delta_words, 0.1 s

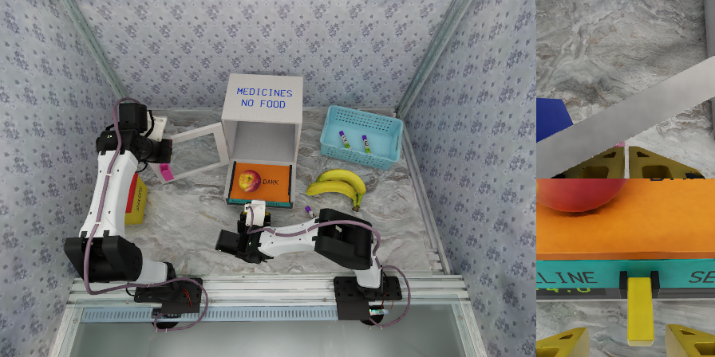R -41 896 385, 4 51 86, 100 2 -5, 39. L -311 720 506, 5 86 50, 100 0 -9, 0. Camera 978, 0 86 50, 100 0 0

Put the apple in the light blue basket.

R right 5 up 7 away 5 tipaway 2 cw 1 tipright 1 open 1 L right 0 tipaway 0
